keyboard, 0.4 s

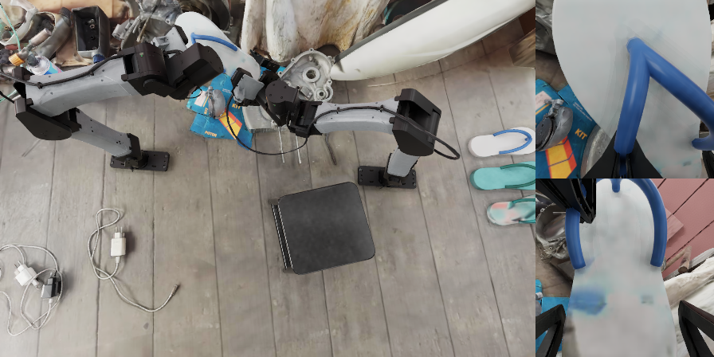R -63 641 432, -59 10 80, 56 -66 50, 97. L -160 609 437, 16 62 77, 77 -57 30, 5. Camera 890, 0 98 19, 100 0 0

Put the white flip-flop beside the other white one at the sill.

L> x5
